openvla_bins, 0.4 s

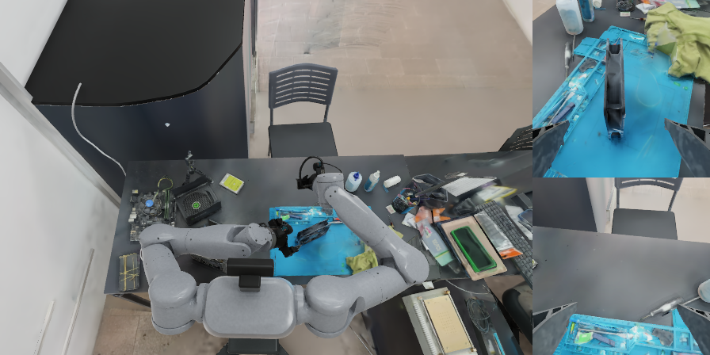R 173 8 1166, -6 -12 99, 99 -12 5, 82. L 100 222 1166, 62 7 78, 43 80 -42, 83. Camera 1301, 2 -47 -88

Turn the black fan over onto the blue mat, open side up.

128 128 128 128 128 128 253 143 131 155 129 126 127 173
